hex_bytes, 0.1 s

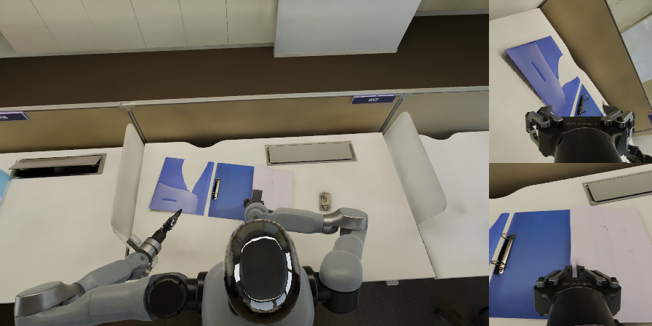R 37 1292 581, -1 81 58, 99 9 -11, 9. L -312 1231 484, 34 39 86, 56 -82 15, 101. Camera 1344, 0 85 52, 100 0 0

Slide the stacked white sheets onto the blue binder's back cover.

80779B80280C803802FFF800800800800800800002
